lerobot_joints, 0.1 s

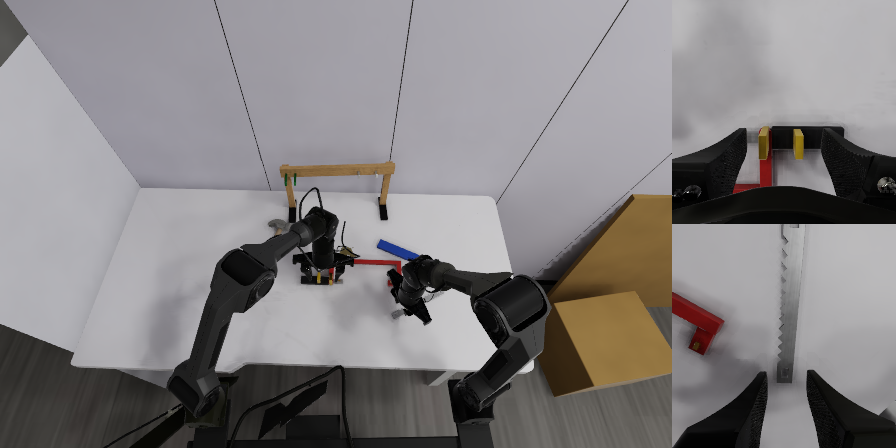R joints 29 97 -42 -3 39 90, 224 -181 47, -2 0 -100, -87 -50 2, 32. L joints -38 130 -98 -6 72 -32, 310 39 55, -23 3 -97, 5 100 2, 65. Camera -120 3 1015, 53 0 -85, -1 -100 -1
{"right_j1.pos": 28.9, "right_j2.pos": 96.8, "right_j3.pos": -42.2, "right_j4.pos": -3.0, "right_j5.pos": 38.9, "right_j6.pos": 90.3, "right_grip.pos": 33, "left_j1.pos": -38.5, "left_j2.pos": 129.9, "left_j3.pos": -98.1, "left_j4.pos": -5.8, "left_j5.pos": 71.9, "left_j6.pos": -32.0, "left_grip.pos": 66}

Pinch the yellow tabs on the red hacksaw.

{"right_j1.pos": 29.8, "right_j2.pos": 97.1, "right_j3.pos": -40.6, "right_j4.pos": -3.2, "right_j5.pos": 36.4, "right_j6.pos": 95.6, "right_grip.pos": 34, "left_j1.pos": -38.0, "left_j2.pos": 128.9, "left_j3.pos": -99.2, "left_j4.pos": -5.2, "left_j5.pos": 72.1, "left_j6.pos": -32.2, "left_grip.pos": 66}
